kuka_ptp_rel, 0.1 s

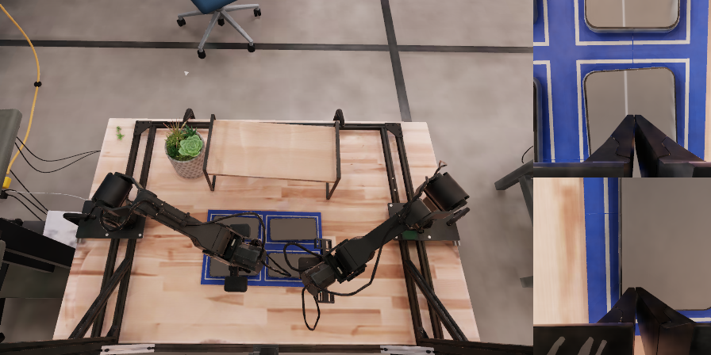R joints 31 105 62 -34 8 32, -166 -140 30, 1 25 -97, 100 -3 0, 0. L joints -21 113 77 -40 -4 -18, -135 68 43, -1 -25 -97, -100 3 1, 0. Camera -308 11 1028, 42 -1 -91, 0 -100 1

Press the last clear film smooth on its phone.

R: PTP_REL {A1 0.03, A2 0.21, A3 -0.15, A4 -0.04, A5 0.02, A6 0.00}
